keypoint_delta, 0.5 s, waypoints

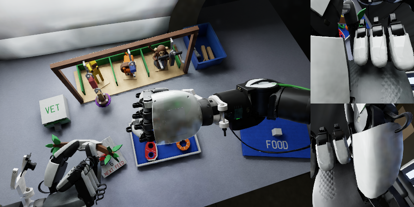R -27 464 145, -57 82 2, 80 54 26, 18, tips 23 95 79, 27 54 85, 23 74 8, 41 72 -2, 58 70 -13. L -155 464 91, 18 24 96, 98 8 -20, 12, tips 34 -90 68, 36 -56 74, 15 -76 6, 30 -74 -6, 46 -72 -18. Camera 636, 0 93 37, 100 0 0

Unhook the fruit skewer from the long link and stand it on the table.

R452497498514513537538510547t500501500i500499501 L472492506442525502465528489t500500500i500501500r500500500
